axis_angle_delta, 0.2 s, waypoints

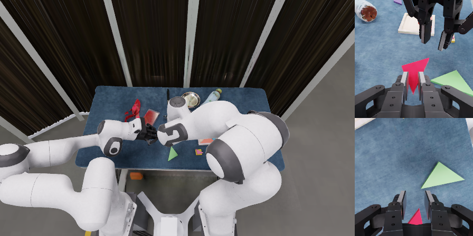R 341 -34 108, -1 2 -100, -93 38 2, 26. L 358 55 97, 18 -80 -58, -98 -22 0, 13. Camera -169 -37 1127, 53 -1 -85, 1 -100 1

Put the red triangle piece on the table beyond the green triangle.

right position: 0.3 -3.4 -0.1; rotation: 0.25 0.03 0.97 8.8; gripper: 0.0
left position: -0.2 3.3 -0.2; rotation: -0.82 0.45 0.34 0.1; gripper: 0.0
